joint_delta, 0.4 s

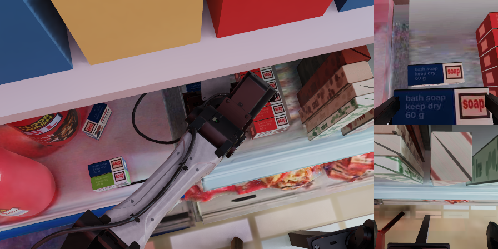R joints -22 64 91 -92 -10 -20, 192 -358 304, 44 0 -90, 0 -100 0, 98. L joints -54 125 105 -43 -30 -46, 375 -64 115, 63 -3 -77, -2 -100 3, 68. Camera 130 41 885, 24 -6 -97, -23 -97 0

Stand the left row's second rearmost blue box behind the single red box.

L493547493525483489495
